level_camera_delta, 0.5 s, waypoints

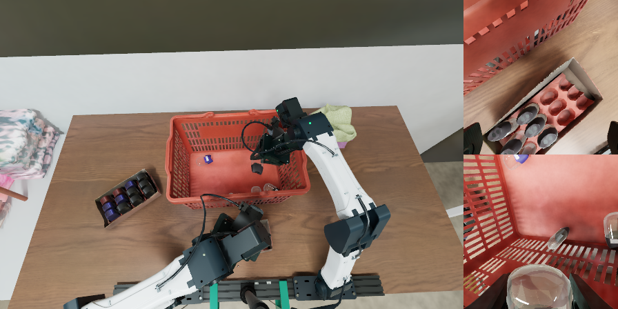R 89 672 335, -54 84 4, 83 54 -14, 40. L 36 686 117, 27 84 46, 86 0 -51, 88. Camera 916, 0 89 46, 100 0 0

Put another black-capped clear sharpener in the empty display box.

R490436463475538521495 L506402578577533525501
